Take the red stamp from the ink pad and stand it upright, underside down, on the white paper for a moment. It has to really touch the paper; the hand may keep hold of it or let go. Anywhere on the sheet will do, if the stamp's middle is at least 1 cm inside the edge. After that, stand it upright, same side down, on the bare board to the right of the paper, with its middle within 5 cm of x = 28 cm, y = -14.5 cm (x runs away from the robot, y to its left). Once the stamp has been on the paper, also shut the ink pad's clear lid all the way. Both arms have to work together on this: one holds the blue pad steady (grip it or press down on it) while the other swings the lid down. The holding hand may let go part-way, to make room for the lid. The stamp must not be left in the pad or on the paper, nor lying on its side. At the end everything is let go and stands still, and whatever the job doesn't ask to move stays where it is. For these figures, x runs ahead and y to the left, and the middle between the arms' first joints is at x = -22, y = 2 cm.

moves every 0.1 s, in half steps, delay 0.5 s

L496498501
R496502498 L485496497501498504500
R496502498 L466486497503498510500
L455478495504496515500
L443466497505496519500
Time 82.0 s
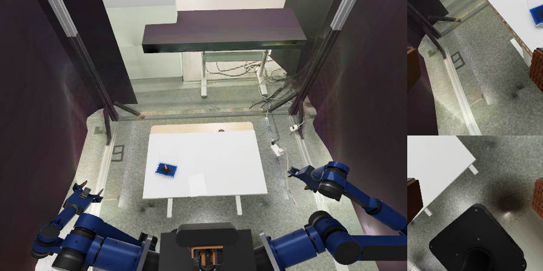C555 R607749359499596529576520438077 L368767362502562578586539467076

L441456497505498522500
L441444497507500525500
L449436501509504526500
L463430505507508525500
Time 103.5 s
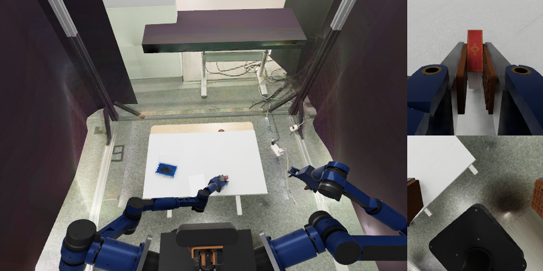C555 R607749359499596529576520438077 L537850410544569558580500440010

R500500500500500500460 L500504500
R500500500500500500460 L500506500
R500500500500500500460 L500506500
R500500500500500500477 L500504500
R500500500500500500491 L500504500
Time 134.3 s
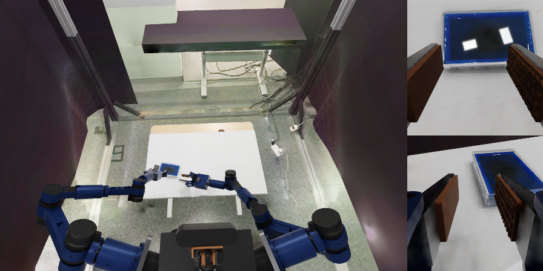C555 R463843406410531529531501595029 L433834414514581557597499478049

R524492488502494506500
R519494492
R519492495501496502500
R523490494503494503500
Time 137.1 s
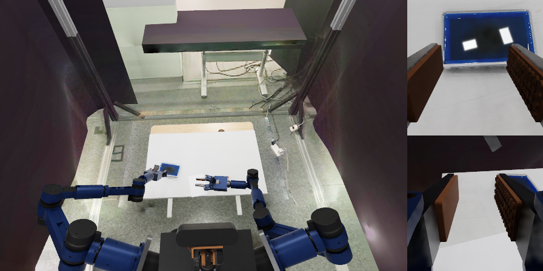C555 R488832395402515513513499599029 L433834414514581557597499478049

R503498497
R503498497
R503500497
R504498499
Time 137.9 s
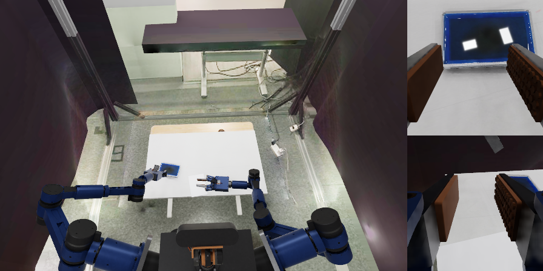C555 R490831393402514512512499599029 L433834414514581557597499478049

hold
hold
hold
L507506505
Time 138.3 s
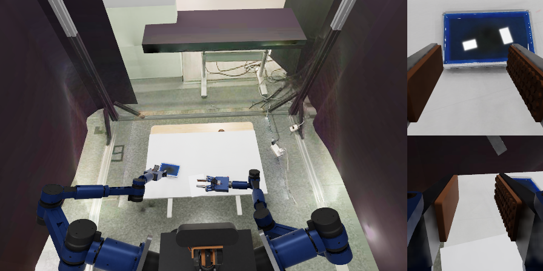C555 R490831392401513511511499599029 L433834414514581557597499478049

L528520516498498501500
L560534526
L591542532497498500500
L608544528497496500500
L618540518497496500500
L612534507
L592522499497498500500
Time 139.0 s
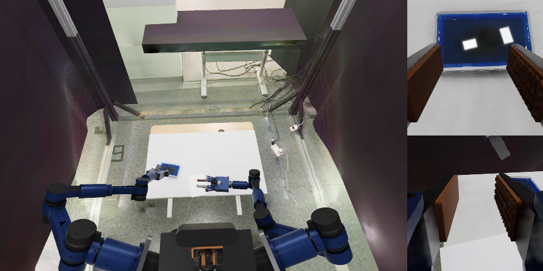C555 R490831392401513511511499599029 L439839418513582556598499479049

L560512495
L524504498
hold
hold
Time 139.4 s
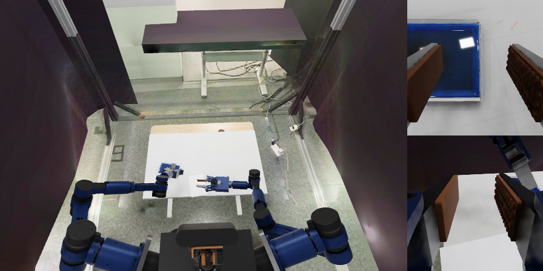C555 R490831392401513511511499599029 L461847423511583555598499482049

hold
hold
L499510498
L497520500
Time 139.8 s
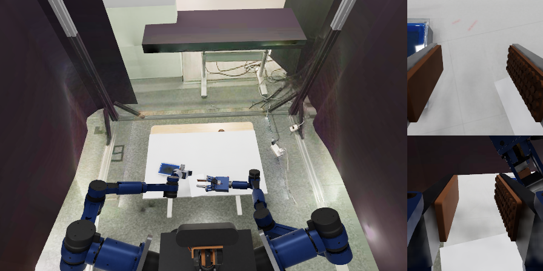C555 R490831392401513511511499599029 L469849422511583554598499483049

L497522500
L496520498
L497518500
L497516500
L499514498
L499512498
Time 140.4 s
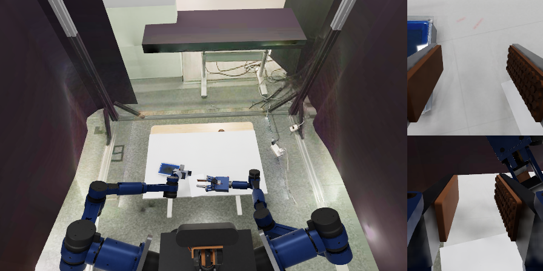C555 R490831392401513511511499599029 L467852423510583555599500483049

L494506499
L490502500
L490502500
L493500501
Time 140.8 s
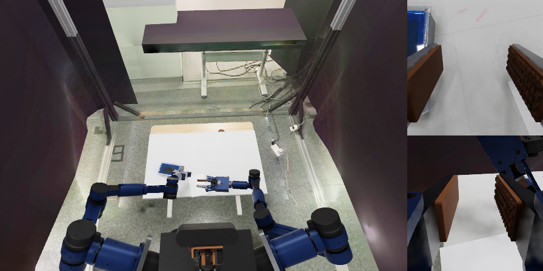C555 R490831392401513511511499599029 L467855423510583555599500483049

L493500501
L493500501
L493500501
L493500501
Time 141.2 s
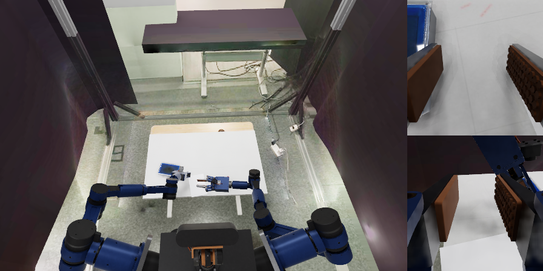C555 R490831392401513511511499599029 L465856423510583555599500483049

L494500499
L494500499
L496500501
L496500501
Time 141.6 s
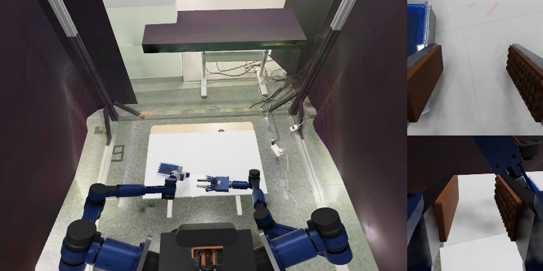C555 R490831392401513511511499599029 L464856423510583555599500483049

L494500499
L494500499
L496500501
L496500501
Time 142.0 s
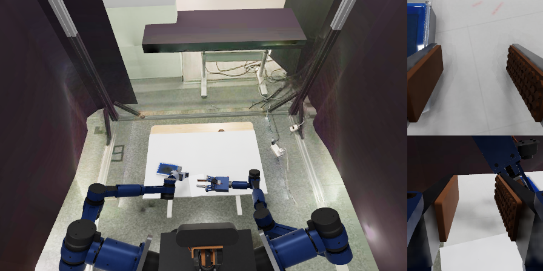C555 R490831392401513511511499599029 L463856423510583555599500483049

L496500498
L496500498
hold
hold
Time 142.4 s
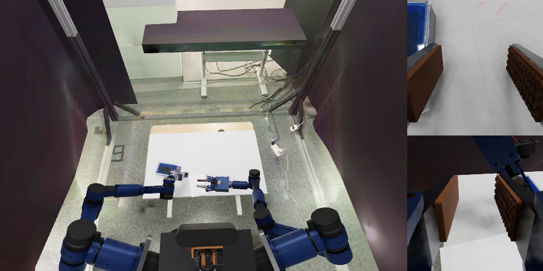C555 R490831392401513511511499599029 L462856423510583555599500483049

hold
hold
hold
L507454499
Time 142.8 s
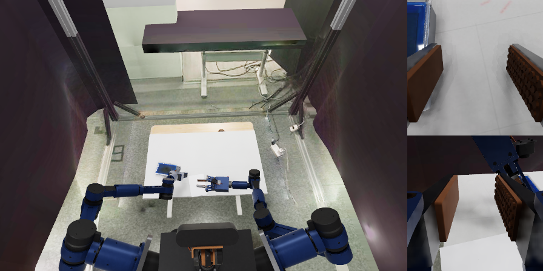C555 R490831392401513511511499599029 L461856423510583555599500483049

L516410497
L506400479
L493406454
L493448472
L496486498
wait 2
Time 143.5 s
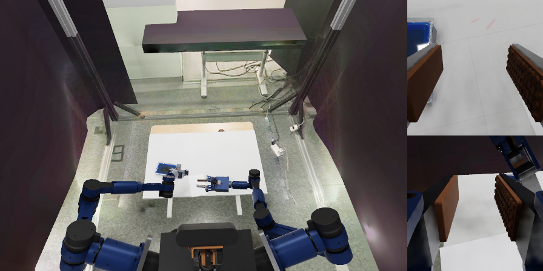C555 R490831392401513511511499599029 L464841420510583554598499483049

hold
hold
hold
hold
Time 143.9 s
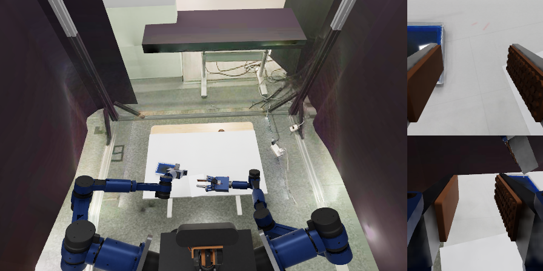C555 R490831392401513511511499599029 L462835416510583555598499483049

hold
hold
hold
hold
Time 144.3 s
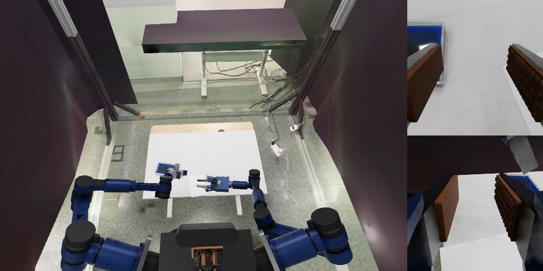C555 R490831392401513511511499599029 L462835416510583555598499483049

hold
hold
hold
hold
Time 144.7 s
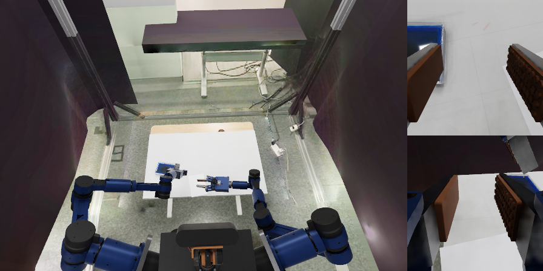C555 R490831392401513511511499599029 L462835416510583555598499483049

done
